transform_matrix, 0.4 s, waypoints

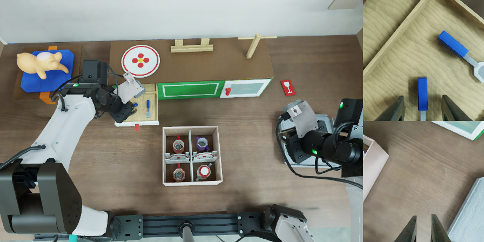R 229 -255 230, 46 22 -86, 44 -90 0, 9. L 372 188 121, 27 -32 -91, -76 -65 0, 32. Camera 68 28 791, 35 -1 -94, -3 -100 0
right matrix: 0.773 0.442 0.455 0.229 0.383 -0.897 0.221 -0.255 0.506 0.004 -0.862 0.230; gripper: 0.009
left matrix: 0.591 -0.759 0.274 0.372 -0.687 -0.652 -0.322 0.188 0.423 0.002 -0.906 0.121; gripper: 0.032

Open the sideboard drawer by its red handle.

right matrix: 0.772 0.443 0.455 0.229 0.383 -0.897 0.222 -0.255 0.507 0.003 -0.862 0.231
left matrix: 0.594 -0.755 0.278 0.372 -0.686 -0.656 -0.315 0.189 0.420 -0.003 -0.907 0.121; gripper: 0.022
